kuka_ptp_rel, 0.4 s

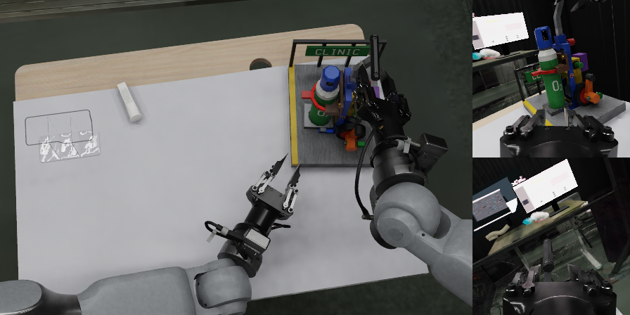R joints -40 30 -9 118 86 9 49, 607 -283 263, 97 -7 -25, -18 -89 -42, 43. L joints 9 -66 73 -96 -50 -6 -47, 516 -138 96, 80 -56 -22, -60 -77 -19, 28. Camera 107 29 1270, 35 -5 -94, -14 -99 0

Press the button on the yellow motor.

R: PTP_REL {A1 -4.49, A2 -5.13, A3 1.14, A4 6.99, A5 0.27, A6 3.72, A7 2.49}
R: GRIP(42.9)
L: GRIP(87.7)
